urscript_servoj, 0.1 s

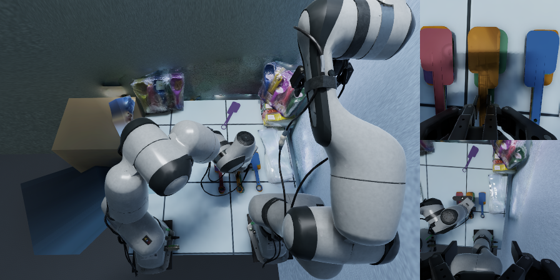R joints -5 -36 -4 -99 -2 63 -9, 271 -321 614, 0 0 -100, 0 -100 0, 90. L joints -48 15 -10 -140 4 154 -61, 256 -151 33, -2 0 -100, 2 -100 0, 16. Camera -171 4 1183, 48 -2 -88, -7 -100 -1
servoj([-0.0866, -0.6210, -0.0703, -1.7318, -0.0403, 1.0953, -0.1632]) # right
rq_move(0) # right
servoj([-0.8295, 0.2658, -0.1740, -2.4418, 0.0626, 2.6859, -1.0704]) # left
rq_move(211) # left

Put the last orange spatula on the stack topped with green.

servoj([-0.8478, 0.2870, -0.1654, -2.4151, 0.0826, 2.6819, -1.1090]) # left
rq_move(255) # left
